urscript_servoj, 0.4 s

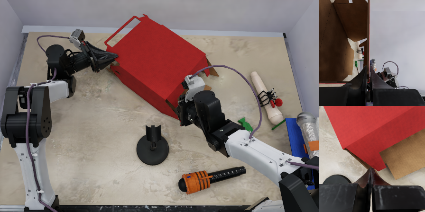R joints 30 89 45 11 -3 13, 351 -74 84, 68 47 -56, 43 -88 -22, 0. L joints 1 137 83 54 59 -90, 538 153 132, 52 -85 0, 0 0 100, 2. Camera 13 10 862, 41 -3 -91, 0 -100 3
servoj([0.5210, 1.5508, 0.7781, 0.1848, -0.0582, 0.2217]) # right
rq_move(255) # right
servoj([0.0135, 2.3905, 1.4449, 0.9373, 1.0360, -1.5766]) # left
rq_move(248) # left

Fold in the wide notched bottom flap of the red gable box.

servoj([0.5098, 1.5324, 0.7774, 0.1609, -0.0728, 0.2091]) # right
servoj([0.0088, 2.3914, 1.4346, 0.9315, 1.0656, -1.5783]) # left
rq_move(255) # left
